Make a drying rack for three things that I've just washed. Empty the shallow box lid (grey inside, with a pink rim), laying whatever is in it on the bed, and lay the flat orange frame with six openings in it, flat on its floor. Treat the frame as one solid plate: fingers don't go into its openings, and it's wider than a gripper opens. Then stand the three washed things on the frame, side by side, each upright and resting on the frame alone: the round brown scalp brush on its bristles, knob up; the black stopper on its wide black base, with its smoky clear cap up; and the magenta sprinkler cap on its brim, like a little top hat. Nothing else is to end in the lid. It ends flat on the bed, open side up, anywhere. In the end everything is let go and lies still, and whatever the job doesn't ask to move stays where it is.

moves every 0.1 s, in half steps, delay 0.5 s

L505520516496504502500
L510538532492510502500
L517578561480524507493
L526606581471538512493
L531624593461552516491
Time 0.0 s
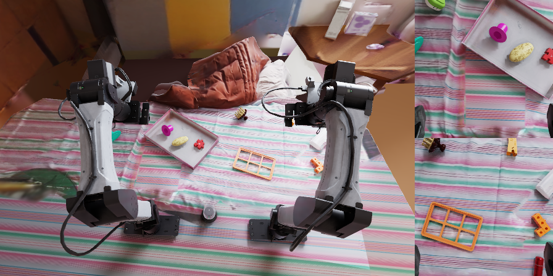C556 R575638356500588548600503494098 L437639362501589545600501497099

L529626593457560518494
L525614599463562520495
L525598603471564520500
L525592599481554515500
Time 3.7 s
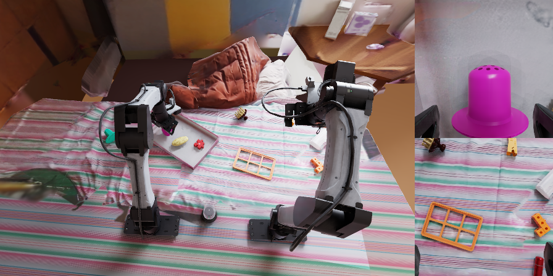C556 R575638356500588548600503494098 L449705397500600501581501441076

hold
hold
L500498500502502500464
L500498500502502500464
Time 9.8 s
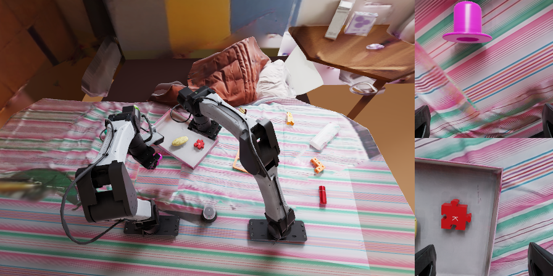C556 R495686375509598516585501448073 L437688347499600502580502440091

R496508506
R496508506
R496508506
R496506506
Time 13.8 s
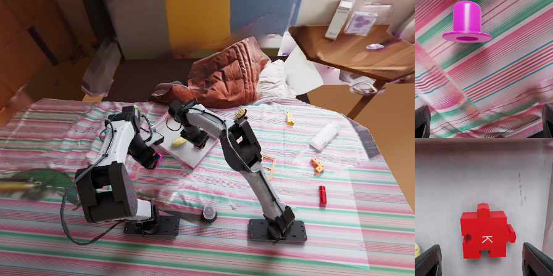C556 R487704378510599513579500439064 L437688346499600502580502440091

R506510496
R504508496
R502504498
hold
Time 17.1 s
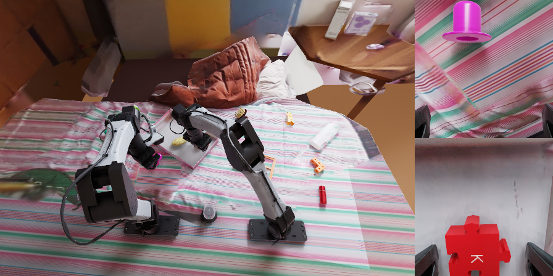C556 R489709378509599514579501439069 L437688346499600502580502440091

R500500500500500500479
R498498502500500502486
R500498500500500500486
R500498500500500500486
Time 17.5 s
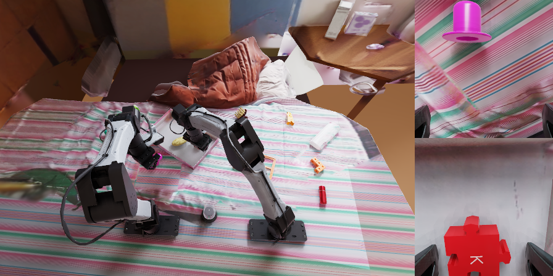C556 R489709378510599514579501439060 L437688346499600502580502440091

R500472500
R498446500
R502398494
R505362488504500506490
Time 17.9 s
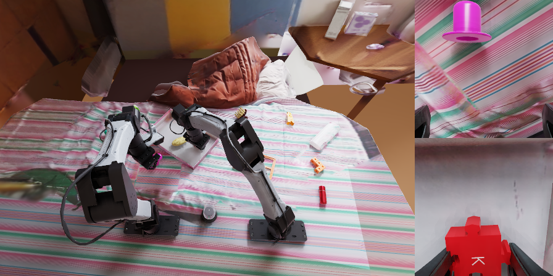C556 R489709378510599514579501439042 L437688346499600502580502440091

R527370447506500508490
R544378414513500513490
R566420378511500511490 L515500519500506498500
R569464366509500510490 L530502539502510498500
R556538381504500504490 L560504579506526492486
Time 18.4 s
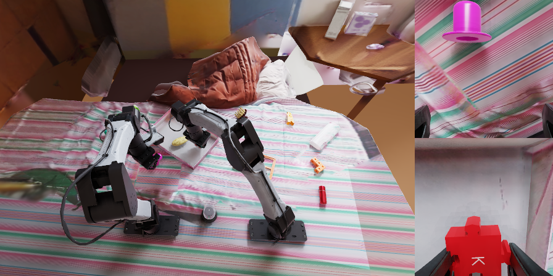C556 R491702376513599510579496439042 L437688346499600502580502440091

R543586406 L586508608509538486486
R525604441 L601510625511546481485
R516598463 L609510625511552479492
R503564484 L608516619509546482500
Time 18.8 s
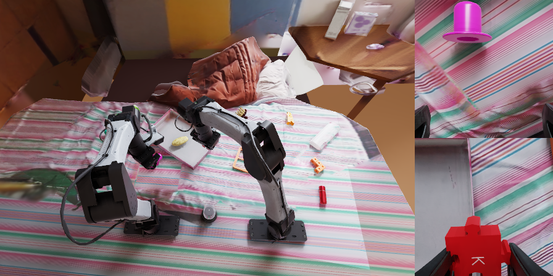C556 R501689363511599512579499439042 L437687347499600502579502439091

R503548486 L606520613505540484500
R505528484 L578534574501526488500
R503514486 L552546543500514492500
R501506488 L529536513498508494500
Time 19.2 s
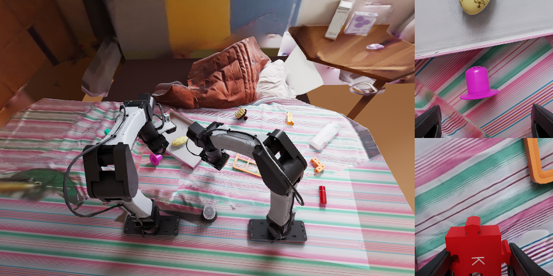C556 R507703350510599514579501439042 L449687365504600508567503426071

R501506490 L522526503496506496500
R501504488 L518522497494506496500
R501504488 L518522495494506496500
R499502490 L518522497494506496500
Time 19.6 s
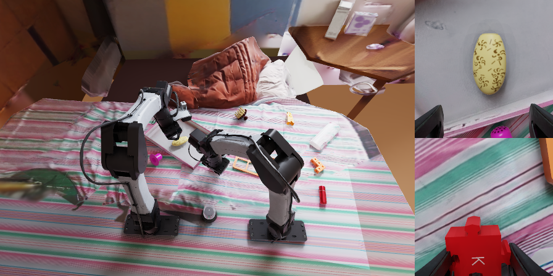C556 R508710349509599514579501439042 L462690382512599512553504415070

R498498496 L518522497494506496500
L516518497496504496500
L510510497
L504504498
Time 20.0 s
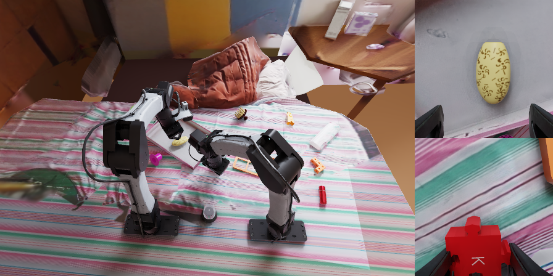C556 R508710349509599514579501439042 L462691383512598513553504415070

R500496502 L502506496
R500496502 L500504496
R500496502 L500504496
R500496502 L500506496
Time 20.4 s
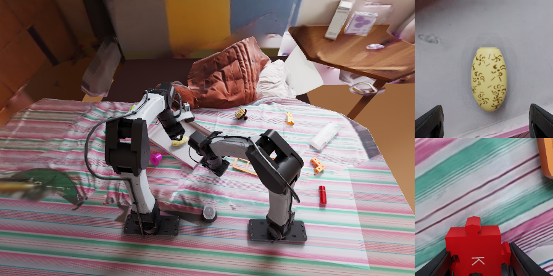C556 R508711348510599513579500439042 L464693383514598511551502414070

R500496502 L498506496
R500496502 L498504496
R500496502 L498502496
R500496502
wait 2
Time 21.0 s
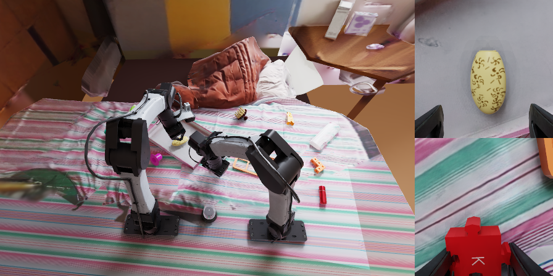C556 R508711348510599513579500439042 L465693383515598511551502414070

hold
hold
R500500500500502500536 L504522492
R500500500500502500536 L507544484500496500500
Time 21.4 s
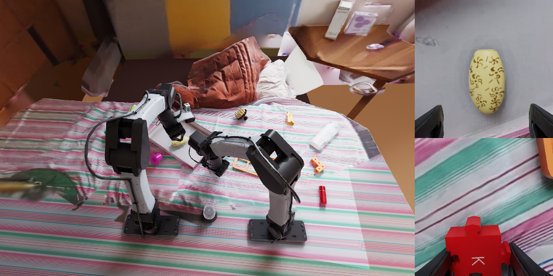C556 R508711348510599514579501439042 L465694383514598510551501414070

R500500500500500500523 L509564484498494500500
L512568493498492500500
L504554508498492500500
L497542512496492500500
L495520510498492500500
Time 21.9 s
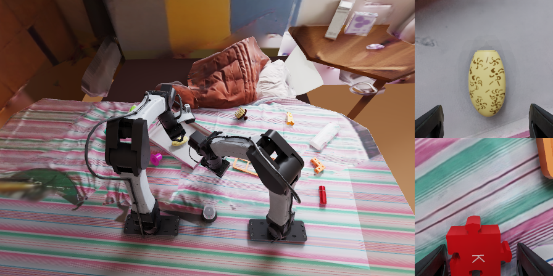C556 R508711348510599514579501439066 L465696382515598510551502414070

L496506508500494500500
L498498508502494500500
L498498508502494500500
L496498506502494500500
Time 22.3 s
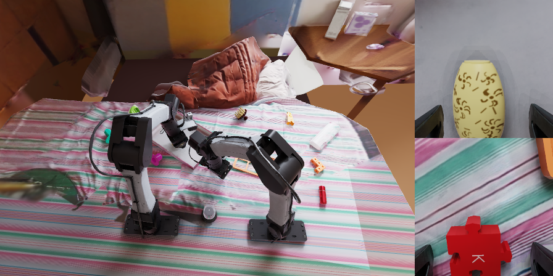C556 R508711348510599514579501439077 L466707382515598510551501414070

L496498506502494500500
L498498504
L496498502
hold
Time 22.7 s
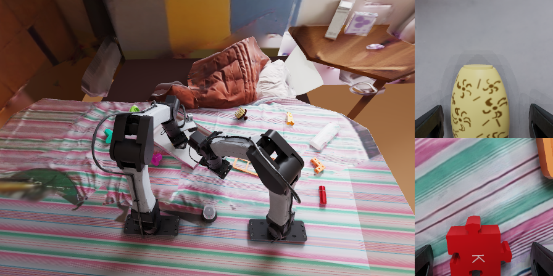C556 R508711348510599514579501439077 L467709382515599509551500414070

hold
hold
hold
hold
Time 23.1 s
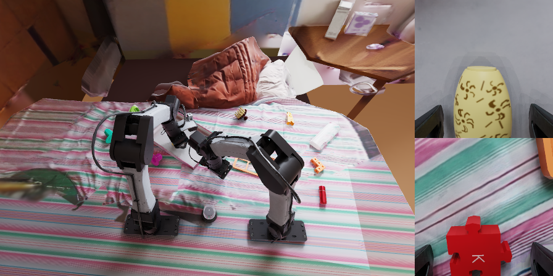C556 R508711348510599514579501439077 L467709383515598510553501415070

hold
L498500502500500502460
L498500500500500502460
L498498502500500502477
L498498500500500500485
L498498500500500500485
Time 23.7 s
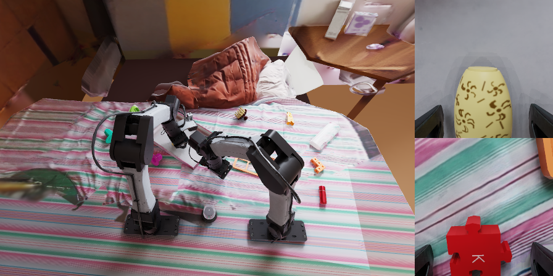C556 R508711348510599514579501439077 L467709383515598510553501415070

L500500500500500500485
R500474500 L500474500
R500448500 L500448500
R538424504500496506488 L497400486
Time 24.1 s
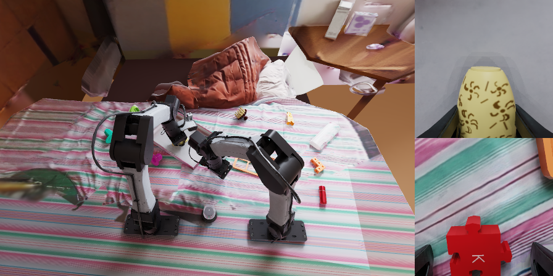C556 R508711348510599514579501439077 L466709383514598510553501415041

R571410512505494514488 L497356484514500499490
R617432510503484520466 L493364446520500497490
R648470498497474520471 L487398411522500497490
R656498488491462522460 L483456367510500497490
R646502489491452526472 L480496345
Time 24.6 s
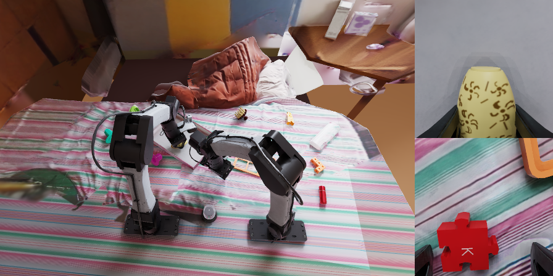C556 R509709346512599512579498439077 L466709379513599504553497415041

R638498489494446530476 L483544365
R632496489496442532488 L486578389
R624502488496444530500 L495598434
R616502496501448526500 L498600464
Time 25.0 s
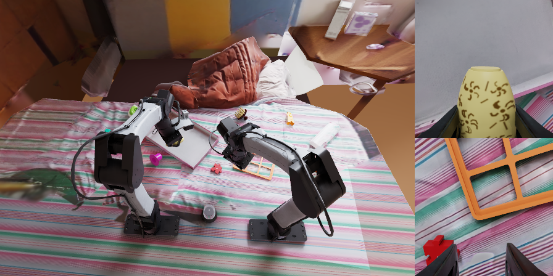C556 R527696349503598518578509438039 L464690370514598511553502415041

R571514512507456520500 L503572488
R533524518509466514500 L503554488
R501520514507474512500 L504528492
R493512510505484512500 L504512494
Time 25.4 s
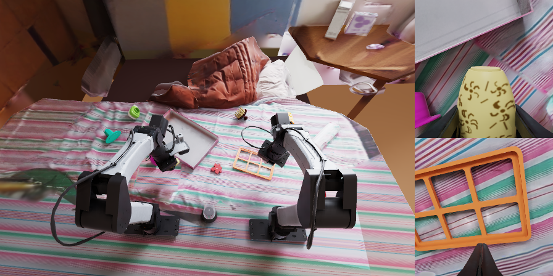C556 R560695348488598513582517446000 L460698345514598511554502416041

R492508504501492510500 L504506496
R492508504501496510500 L504504496
R492508504499498510500 L504504496
R492508502499498510500 L504504496
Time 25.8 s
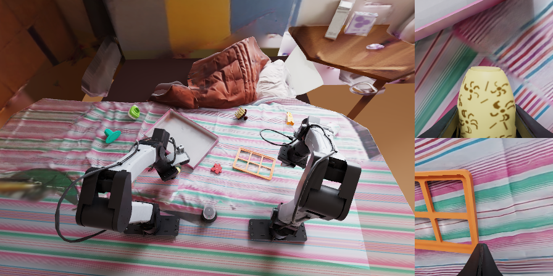C556 R574698347480598510589522459000 L460709343514598511554502416041

R494506502498498508500 L504504498
R496502504
hold
hold
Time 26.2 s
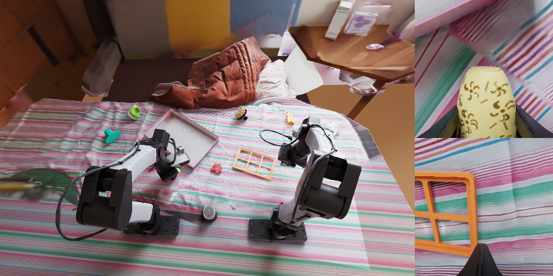C556 R573698347479597510590523463000 L460710342514598511554502416041

R502498502
R502498502
R502498502
R502498502
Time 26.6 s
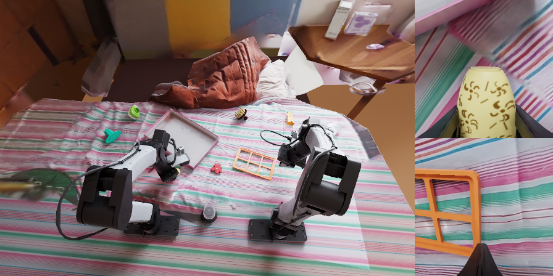C556 R572699347475596509590526464000 L460710342514598511554501416041

R502498502
R502498502
R502498502
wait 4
L500500500500500500536
L500500500500500500536
L500500500500500500522
hold
hold
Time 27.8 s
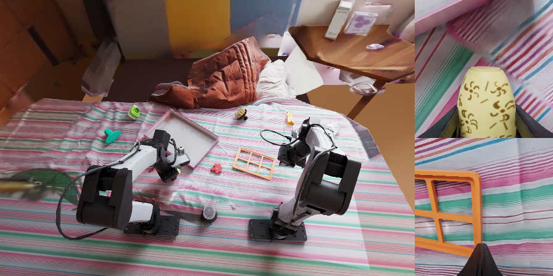C556 R572699348475596509589527464000 L460710342514598510554501416041

hold
L500476500
L500452498
L521406513504498498495
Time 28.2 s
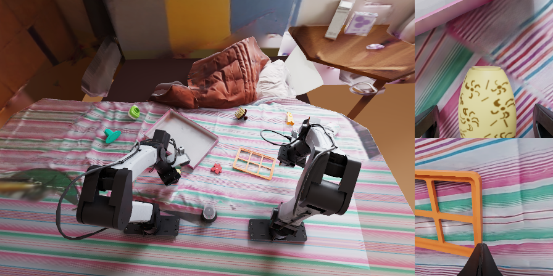C556 R572699348475596509589527464000 L460710342514598510554501416076

L542366544514494493495
L588382568517478487476
L620420572513464481479
L642458567503448474465
L648476565496436470475
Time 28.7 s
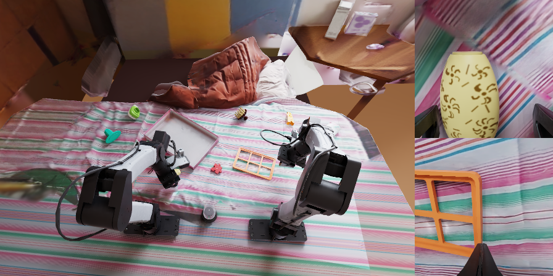C556 R572699348475596509589527464000 L460709338513599503554496416075

L649476564494428468470
L649474564492426466482
L650476566492428468486
L650480566492432470495
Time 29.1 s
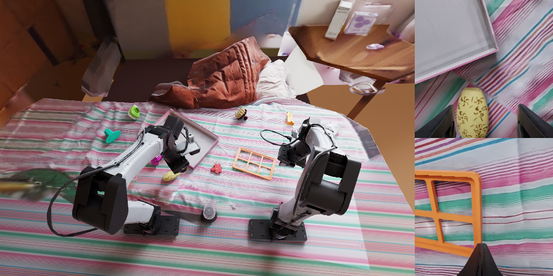C556 R573699348475596509589527464000 L475694346518598510557498418044

L642490565495444476500
L630500565497452482500
L583512550499466490500
L542520536502478494500
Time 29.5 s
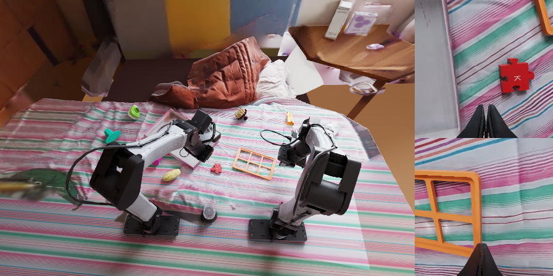C556 R573699348475596509589527464000 L500694356528595516577487437003

L511506527504486498500
L503496524506490500500
L499492520506494502500
L499492520506494502500
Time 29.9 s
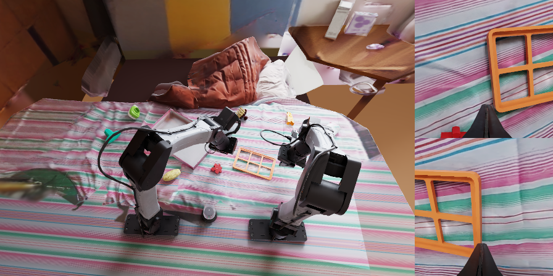C556 R573699348475596509590527464000 L523696363535592518587475457000

L501492518506496502500
L501492518508496502500
L501490518506498502500
L503490514
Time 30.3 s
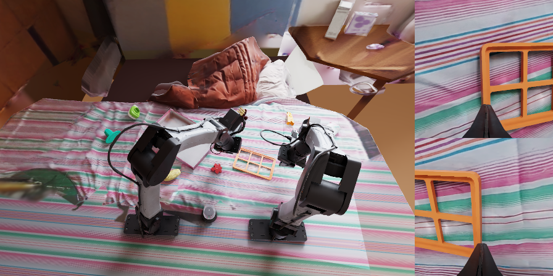C556 R573699348475596509590527464000 L527699365536591519589472463000

L503490510
L500496504
hold
hold
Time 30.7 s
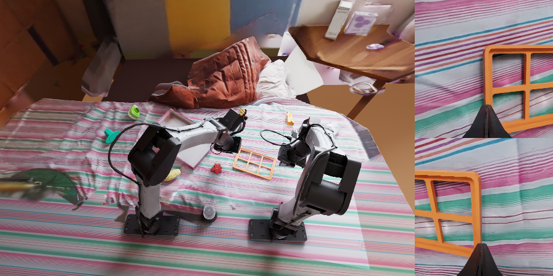C556 R573699348475596509590527464000 L526699365535591520589473464000

hold
R500518498 L498520494
R498536494 L496542492
R497560488 L491568488
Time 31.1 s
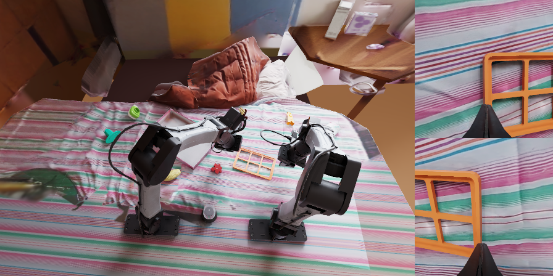C556 R573699348475596509589527464000 L527698367535591522590474464000

R491578474492500502500 L479594477494500506500
R491566474492500504500 L477588475492500508500
R491550476492500504500 L479566477492500506500
R493530480 L485540483496500504500
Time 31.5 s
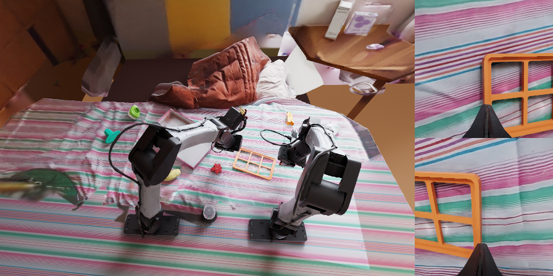C556 R573700349476596511590527465000 L528698368536590524589473464000

R491520482 L485526485
R491516482 L485524483496500504500
R491514484 L485524483494500504500
R491514484 L485522483494500504500
